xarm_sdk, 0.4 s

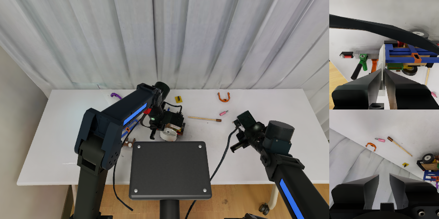R 338 -274 211, 75 12 -65, -42 84 -34, 20. L 374 27 118, -7 -22 -97, 96 -27 -1, 4. Camera 21 13 852, 52 1 -85, 2 -100 0
right.set_servo_cartesian([337.5, -274.1, 211.3, -152.4, 43.1, -133.9])
right.set_gripper_position(199)
left.set_servo_cartesian([373.9, 27.2, 118.3, -179.3, 13.4, 74.6])
left.set_gripper_position(42)

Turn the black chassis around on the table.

right.set_servo_cartesian([337.5, -273.9, 211.5, -152.3, 43.2, -133.8])
right.set_gripper_position(203)
left.set_servo_cartesian([365.7, 45.1, 151.7, -179.8, 14.2, 58.6])
left.set_gripper_position(0)
